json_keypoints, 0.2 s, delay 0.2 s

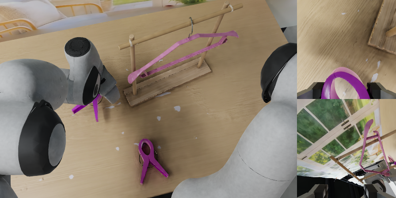R 373 -552 277, 67 71 23, -19 47 -86, 44. L 529 -15 72, 6 -7 -100, -86 -51 -2, 52. Camera -4 -43 1070, 40 -11 -91, -27 -96 0
{"right": {"points": [293.2, -636.6, 248.7, 379.6, -567.0, 304.5, 367.1, -536.8, 249.1]}, "left": {"points": [522.0, -6.7, 191.1, 498.2, -33.5, 71.0, 560.3, 3.0, 72.2]}}

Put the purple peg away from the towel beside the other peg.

{"right": {"points": [293.2, -636.6, 248.7, 379.7, -567.1, 304.7, 367.1, -536.7, 249.0]}, "left": {"points": [517.7, -2.3, 199.5, 508.5, -19.6, 80.0, 536.2, -3.7, 79.8]}}
